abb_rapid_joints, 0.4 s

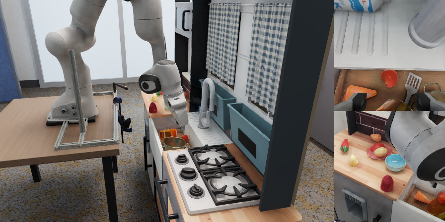R joints -28 34 8 -146 14 193 8, 424 -167 -4, 21 -6 -98, 2 -100 6, 59. Camera 166 -1171 494, 18 90 -39, 98 -20 -1
MoveAbsJ [-28.0,34.1,8.4,-146.1,14.4,192.8,7.8], vmax, fine, tool0;
g_MoveTo 59.5;

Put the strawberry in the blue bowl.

MoveAbsJ [-21.1,41.6,3.3,-139.8,15.2,193.0,8.8], vmax, fine, tool0;
g_MoveTo 60.0;
